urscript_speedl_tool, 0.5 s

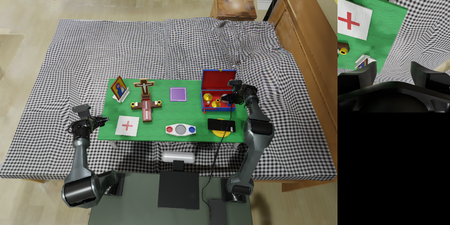R 384 984 607, -1 94 34, -100 0 -3, 16. L -356 888 420, -16 85 50, -95 0 -30, 61. Camera 1347, 1 88 47, 100 -2 0

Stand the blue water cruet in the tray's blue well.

speedl(in_tool([0.039, 0.111, -0.054, -0.24, 0.00, -0.66]), a=5) # right
rq_move(229) # right
speedl(in_tool([0.000, 0.000, 0.000, 0.00, 0.00, 0.00]), a=5) # left
rq_move(72) # left
